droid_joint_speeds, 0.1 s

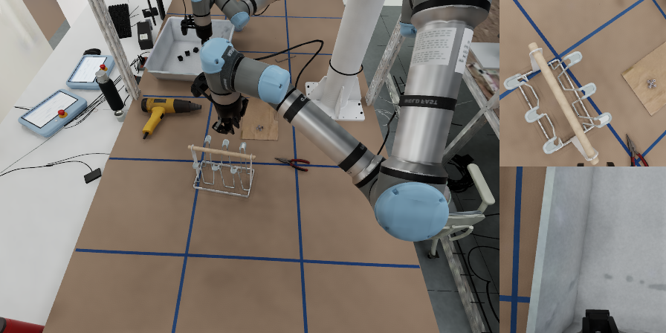R joints 48 -39 75 -92 120 49, 626 -143 142, 0 -1 -100, 6 -100 1, 20. L joints -77 -96 -123 -69 -148 15, 446 502 336, -6 -22 -97, -61 -77 21, 23. Camera 377 1111 1000, 2 -57 -82, -100 -3 0

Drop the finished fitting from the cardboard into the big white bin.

[-0.14, 0.03, -0.52, 0.56, -0.07, 0.13, 1.00, 0.35, -0.12, 0.12, -1.20, -0.04, -0.36, 0.74]
